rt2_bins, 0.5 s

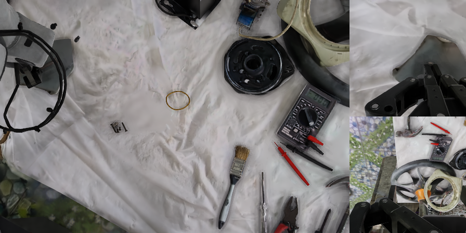R 345 -333 386, 44 0 -90, -1 100 0, 88. L 363 336 30, -2 -1 -100, 60 80 -2, 6. Camera 250 -46 886, 18 9 -98, 46 -89 0

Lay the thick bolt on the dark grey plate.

0 128 128 128 128 128 128 0 128 128 126 128 128 128 254
